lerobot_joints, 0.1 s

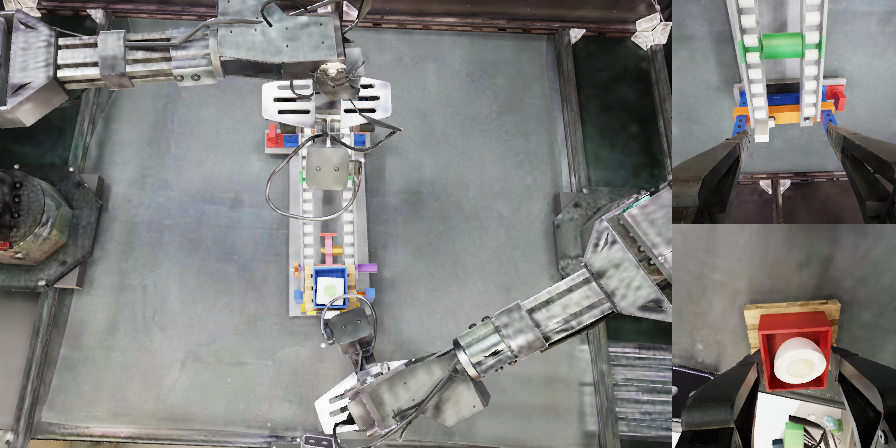R joints 31 28 -2 -1 65 98, -236 -74 35, 1 -2 -100, 39 -92 2, 48. L joints 10 24 -20 8 87 94, 114 5 181, 12 2 -99, -7 100 1, 61. Camera -209 -11 784, 29 0 -96, 3 -100 1
{"right_j1.pos": 30.7, "right_j2.pos": 28.4, "right_j3.pos": -1.5, "right_j4.pos": -0.6, "right_j5.pos": 64.8, "right_j6.pos": 97.7, "right_grip.pos": 65, "left_j1.pos": 10.1, "left_j2.pos": 23.9, "left_j3.pos": -20.4, "left_j4.pos": 8.4, "left_j5.pos": 87.4, "left_j6.pos": 94.5, "left_grip.pos": 83}

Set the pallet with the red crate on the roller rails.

{"right_j1.pos": 30.7, "right_j2.pos": 25.8, "right_j3.pos": -3.5, "right_j4.pos": -0.5, "right_j5.pos": 68.2, "right_j6.pos": 97.6, "right_grip.pos": 4, "left_j1.pos": 10.1, "left_j2.pos": 23.9, "left_j3.pos": -20.4, "left_j4.pos": 8.4, "left_j5.pos": 87.4, "left_j6.pos": 94.5, "left_grip.pos": 85}
